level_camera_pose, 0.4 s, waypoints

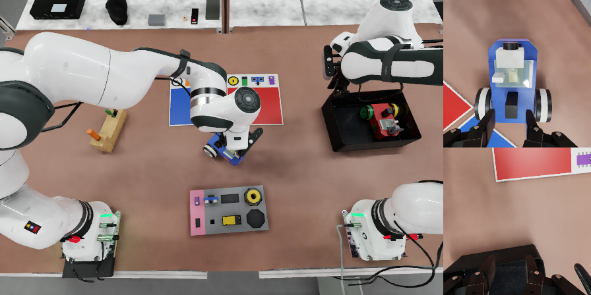R 405 731 503, 0 100 0, 8 -1 100, 42. L 0 815 347, -15 98 13, -65 0 -76, 42. Camera 936, -2 93 36, 100 2 0
R601683376500600500508499600042 L500704337485598513435500424042

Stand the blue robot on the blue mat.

R630688373501600500560500580042 L499714338485598513435500424042
